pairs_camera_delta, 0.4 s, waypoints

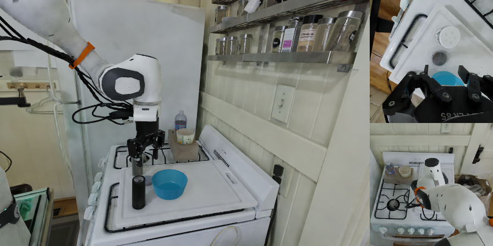R -130 132 663, -6 95 32, 64 -21 74, 66. Camera 498, 6 -95 -32

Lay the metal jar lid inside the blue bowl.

position x=-5 y=+70 z=+23 rotation rx=+0.0 ry=-0.1 rz=+0.1
